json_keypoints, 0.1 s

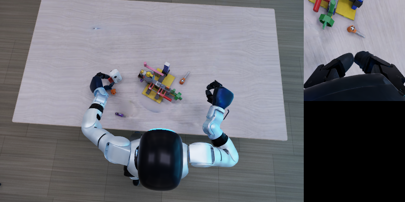R 281 -229 190, 49 31 -81, 87 -25 43, 0, tips -14 87 123, -12 93 121, -51 51 54. L 363 267 46, 45 -55 -71, 77 64 -1, 30, tips 3 63 127, 4 101 132, 43 43 56. Camera 31 27 996, 23 1 -97, 3 -100 0
{"right": {"points": [221.7, -266.0, 287.1, 272.2, -226.2, 185.2, 289.5, -231.2, 193.8], "thumb": [-13.7, 87.2, 122.9], "index": [-12.2, 93.3, 121.4], "middle": [-51.3, 50.9, 53.5]}, "left": {"points": [309.3, 333.0, 130.5, 382.2, 283.3, 45.4, 343.9, 251.1, 46.1], "thumb": [3.0, 62.6, 127.0], "index": [3.7, 100.5, 132.1], "middle": [42.7, 42.5, 56.4]}}

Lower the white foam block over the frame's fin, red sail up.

{"right": {"points": [221.6, -266.1, 287.1, 272.1, -226.4, 185.3, 289.4, -231.4, 193.9], "thumb": [-13.6, 87.9, 122.5], "index": [-12.3, 93.8, 121.6], "middle": [-51.3, 50.9, 53.4]}, "left": {"points": [310.4, 330.9, 131.9, 385.2, 283.6, 46.1, 341.8, 247.4, 46.9], "thumb": [2.8, 63.5, 126.9], "index": [3.5, 99.7, 131.9], "middle": [42.7, 42.5, 56.3]}}
